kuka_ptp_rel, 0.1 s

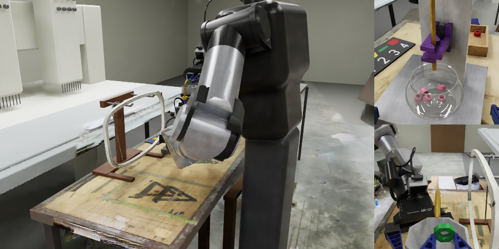R joints -56 -75 69 -82 4 -79 -29, 313 -122 270, -21 98 -4, 98 21 2, 16. L joints 8 50 -39 -118 -44 -14 26, 254 23 92, 47 -86 -21, -88 -48 0, 95. Camera -344 993 497, 49 -82 -30, -86 -52 0

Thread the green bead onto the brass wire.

R: PTP_REL {A1 0.92, A2 0.25, A3 -0.11, A4 -0.18, A5 -0.90, A6 0.04, A7 -0.83}
R: GRIP(13.8)
L: GRIP(95.7)
